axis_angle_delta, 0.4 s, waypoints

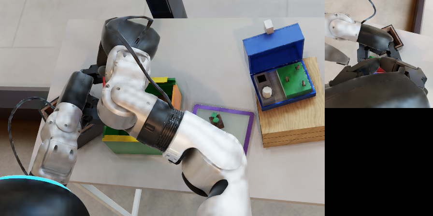R 353 87 220, -16 63 -76, 97 24 0, 0, tips -18 87 123, -17 91 119, -51 43 53. L 352 88 119, 23 -79 -57, 97 23 6, 19, tips 19 69 125, 15 90 124, 47 33 51. Camera 1 -199 854, 40 25 -88, 12 -97 -23

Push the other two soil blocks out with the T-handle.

right position: 0.4 0.1 -2.3; rotation: 0.44 0.86 0.26 0.1; thumb: 0.0 0.0 0.0
left position: 0.6 0.2 -0.8; rotation: -0.69 -0.03 0.73 0.8; gripper: 0.0; thumb: 0.0 0.0 0.0; index: 0.0 0.0 0.0
